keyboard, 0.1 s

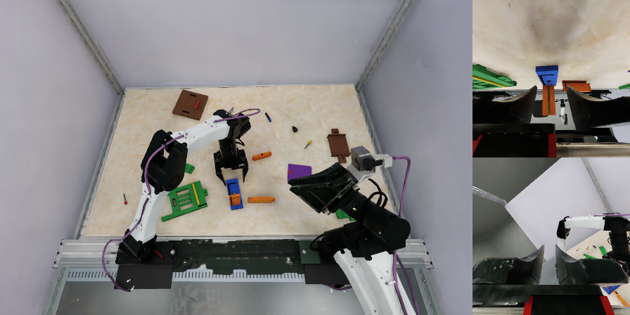R 118 485 199, -80 -50 33, -2 58 81, 24. L -33 817 357, 8 95 -30, 99 -3 17, 65. Camera 862, -2 88 48, 100 3 0

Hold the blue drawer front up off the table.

-
